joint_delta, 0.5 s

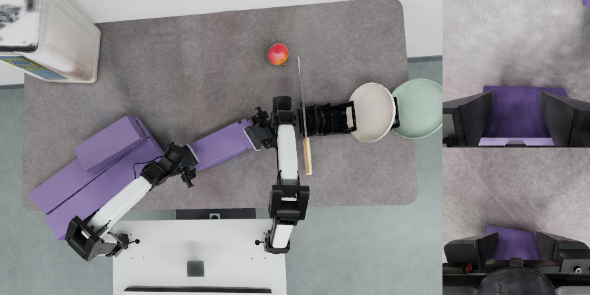R joints -3 125 94 -62 -23 -119, 405 -255 28, -1 40 -92, -91 -39 -16, 59. L joints -41 111 74 -35 8 24, 300 2 28, 13 -32 -94, 92 40 -1, 50. Camera 282 -216 1059, 7 10 -99, -3 -99 -10

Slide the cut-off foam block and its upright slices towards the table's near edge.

R508395340574494543501 L482434415523503508501
